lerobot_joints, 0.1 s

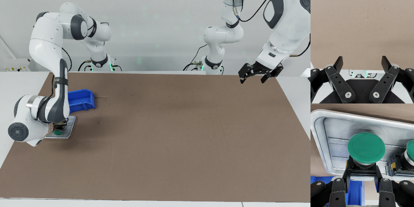R joints -5 39 -4 -82 -8 88 -15, 549 -534 37, -57 -9 -82, 16 -99 0, 39. L joints -3 -4 -6 -98 0 88 -4, 508 399 334, -12 1 -99, 1 -100 -2, 87. Camera 1034 -24 881, -60 1 -80, 0 100 1
{"right_j1.pos": -5.2, "right_j2.pos": 38.5, "right_j3.pos": -4.0, "right_j4.pos": -81.8, "right_j5.pos": -7.6, "right_j6.pos": 87.8, "right_j7.pos": -15.0, "right_grip.pos": 45, "left_j1.pos": -3.5, "left_j2.pos": -4.1, "left_j3.pos": -5.5, "left_j4.pos": -97.6, "left_j5.pos": 0.1, "left_j6.pos": 87.6, "left_j7.pos": -4.1, "left_grip.pos": 99}

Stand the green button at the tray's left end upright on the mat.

{"right_j1.pos": -5.9, "right_j2.pos": 29.7, "right_j3.pos": -2.3, "right_j4.pos": -87.8, "right_j5.pos": -5.7, "right_j6.pos": 88.5, "right_j7.pos": -20.6, "right_grip.pos": 0, "left_j1.pos": -3.5, "left_j2.pos": -4.1, "left_j3.pos": -5.5, "left_j4.pos": -97.6, "left_j5.pos": 0.1, "left_j6.pos": 87.6, "left_j7.pos": -4.1, "left_grip.pos": 99}
